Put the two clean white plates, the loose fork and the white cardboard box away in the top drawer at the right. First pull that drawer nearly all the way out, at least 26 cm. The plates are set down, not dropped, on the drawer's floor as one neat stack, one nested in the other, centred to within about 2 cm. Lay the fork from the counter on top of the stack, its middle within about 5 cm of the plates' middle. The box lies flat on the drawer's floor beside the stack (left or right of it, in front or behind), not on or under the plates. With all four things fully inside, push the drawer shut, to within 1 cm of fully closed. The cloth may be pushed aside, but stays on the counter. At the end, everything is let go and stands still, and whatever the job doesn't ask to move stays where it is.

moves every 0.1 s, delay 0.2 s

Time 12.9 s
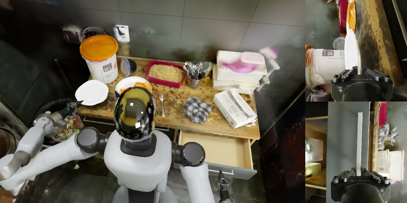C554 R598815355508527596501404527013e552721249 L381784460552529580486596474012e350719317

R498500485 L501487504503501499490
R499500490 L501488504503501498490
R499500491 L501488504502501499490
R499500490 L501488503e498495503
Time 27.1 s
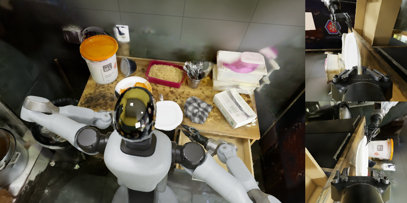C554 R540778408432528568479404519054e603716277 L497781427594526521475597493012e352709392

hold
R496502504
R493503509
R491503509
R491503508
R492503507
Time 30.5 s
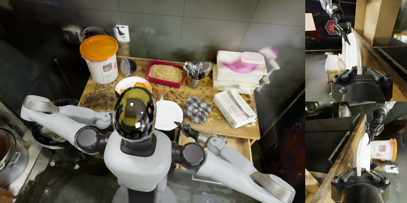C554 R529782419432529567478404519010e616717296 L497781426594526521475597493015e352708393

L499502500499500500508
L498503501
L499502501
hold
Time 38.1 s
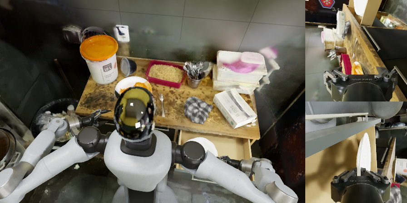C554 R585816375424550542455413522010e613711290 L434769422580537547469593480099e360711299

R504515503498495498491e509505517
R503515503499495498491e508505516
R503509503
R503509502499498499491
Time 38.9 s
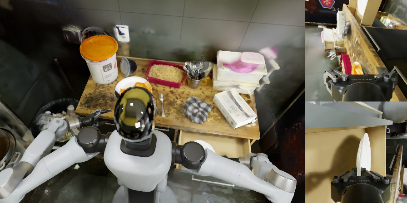C554 R586826377422554531449416518010e620713303 L434769422580537547469593480099e360711299

R502511500499499498500
R502513499499499497513
R504514498498499496500e502501507
R504513497498499497513
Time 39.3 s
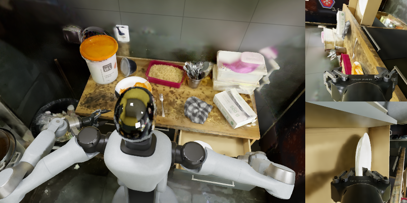C554 R586829378422556529447417517021e622713309 L434769422580537547469593480099e360711299

R504512498499499497512
R510509496499500497508
R515505493498501497500
R515503492499502498500
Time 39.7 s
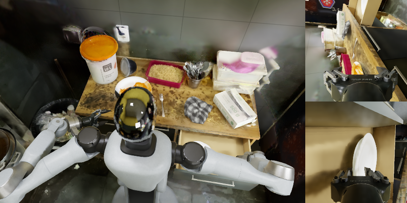C554 R587833378424558527444419517035e622713312 L434769422580537547469593480099e360711299

R515502494499502498500
R517502493
R516502493499501498500
R515500492499503497500
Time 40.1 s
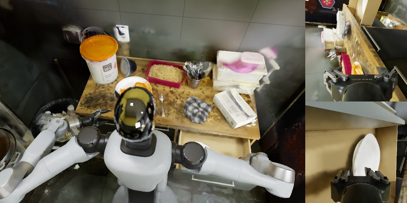C554 R591833376425560528443420519036e622713309 L434769422580537547469593480099e360711299

R513497491499504498500
R511495493499505498500
R508498495499503499500
R504498495500502499500
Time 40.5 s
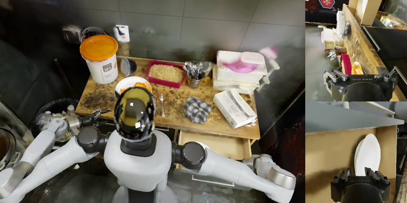C554 R595831374427561530443421521036e620714304 L434769422580537547469593480099e360711299

R502497495499502499500
R501496495499503499500
R501496496499503499500
R501497496499503499500
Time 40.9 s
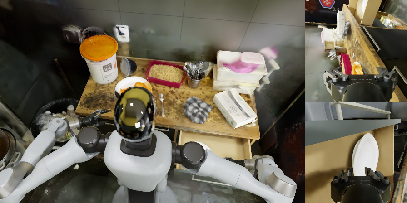C554 R596828374428561533444420523036e618714299 L434769422580537547469593480099e360711299

R501498496
R501499496499502499500
R502500496
R501500495499503499500e498495496
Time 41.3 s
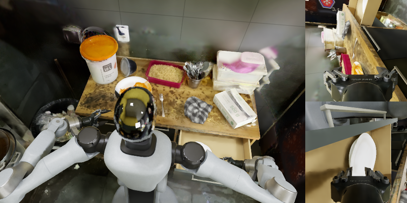C554 R595825374429560536445420525036e615714294 L434769422580537547469593480099e360711299

R501499496
R501500494498502499500
R502500496
R502500496499502499500
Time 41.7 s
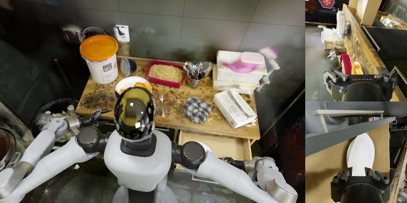C554 R595823373430560538446420526036e614712292 L434769422580537547469593480099e360711299

R502499496
R501499495499502500500
R501500496
R502501495499502499500
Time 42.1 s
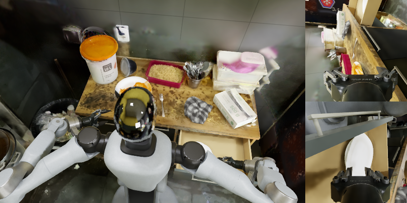C554 R594821373430560540447420527036e612712289 L434769422580537547469593480099e360711299

R503502496
R503504496
R502504497
R502504496
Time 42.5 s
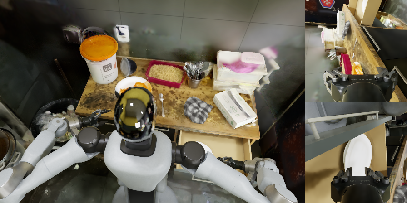C554 R594820373431560541447420528036e611712287 L434769422580537547469593480099e360711299

R502503497
R501502498
R501502499
hold
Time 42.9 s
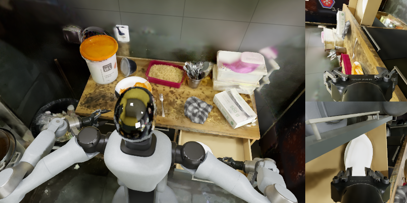C554 R594821372431560541447420529036e611712287 L434769422580537547469593480099e360711299

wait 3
R497497504500502500500
R494495509500503501500
R491492512501503501500
R491493513501503501500
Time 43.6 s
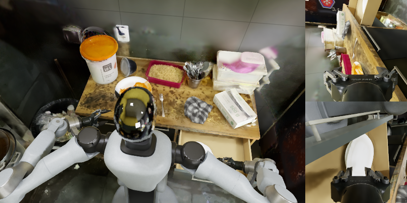C554 R594821373432561541447421531036e611712286 L434769422580537547469593480099e360711299

R490493511501503501500
R490493511501503501500
R490493511501504501500
R493495508
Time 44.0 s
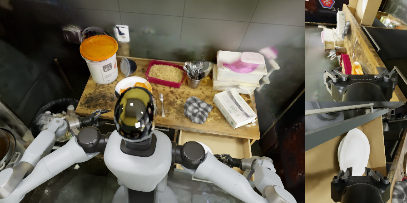C554 R591818378434560545450420532036e610712285 L434769422580537547469593480099e360711299

R493494508501502500500
R492493510501503500500
R490492511501503501500
R490492512501503501500e500496500
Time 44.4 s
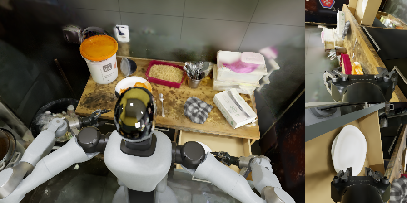C554 R588817381436559549452419534036e609711284 L434769422580537547469593480099e360711299

R491492513501503501500e500496500
R490494511501503501500
R491493512501503501500
R493494508
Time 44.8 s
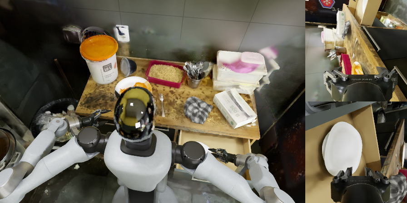C554 R585814386438558552455419536036e608710283 L434769422580537547469593480099e360711299

R493494509501502500500
R492493511501504500500
R490492512501504501500
R489492512501504501500
